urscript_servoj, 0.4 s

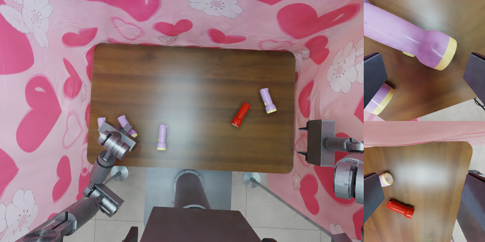R joints 22 108 49 114 84 44 6, 318 -416 204, 1 -2 -100, -100 1 -1, 82. L joints -92 -96 124 -115 5 119 -2, 302 309 60, 1 0 -100, -51 -86 0, 82. Camera 333 58 1068, 5 0 -100, 5 -100 0
servoj([0.3920, 1.8826, 0.8471, 1.9900, 1.4650, 0.7628, 0.1079]) # right
rq_move(0) # right
servoj([-1.6033, -1.6770, 2.1696, -2.0108, 0.0831, 2.0819, -0.0335]) # left
rq_move(0) # left

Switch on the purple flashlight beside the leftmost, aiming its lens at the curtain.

servoj([-1.5757, -1.6677, 2.1719, -1.9405, 0.0929, 1.9990, -0.0404]) # left
